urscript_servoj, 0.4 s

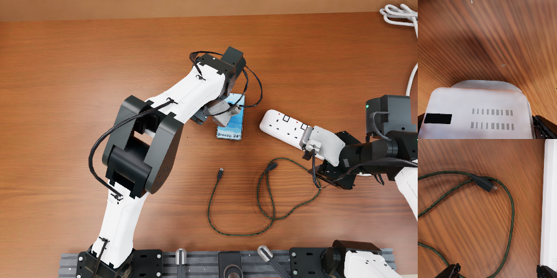R joints -4 69 49 -61 -23 -65, 218 -206 141, 19 37 -91, 88 -47 -1, 45. L joints -32 135 103 -59 -24 87, 416 79 35, 21 36 -91, -88 47 -2, 60. Camera 59 24 770, 33 2 -94, -1 -100 -2
servoj([-0.0774, 1.2096, 0.8604, -1.0652, -0.3939, -1.1405]) # right
rq_move(126) # right
servoj([-0.5614, 2.3519, 1.8027, -1.0306, -0.4191, 1.5141]) # left
rq_move(82) # left

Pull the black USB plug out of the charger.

rq_move(124) # right
servoj([-0.5537, 2.3589, 1.8129, -1.0562, -0.4121, 1.5213]) # left
rq_move(0) # left
